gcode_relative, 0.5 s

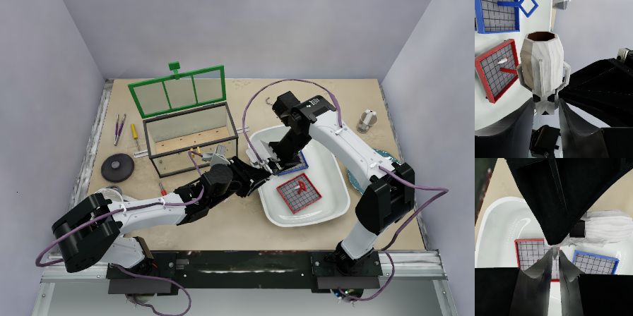R 230 -90 184, -28 49 -83, 89 46 -3, 7. L 220 -59 175, 63 -71 -33, 17 -29 94, 28. Camera -150 22 976, 47 0 -88, -1 -100 0

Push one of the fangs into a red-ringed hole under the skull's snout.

T1 G91 G1 X1.6 Y-4.6 Z-1.5 A0.2 B-0.1 C-0.2 S18.4
T2 G91 G1 X0.5 Y0.7 Z0.9 A0.0 B0.0 C0.0 S0.0
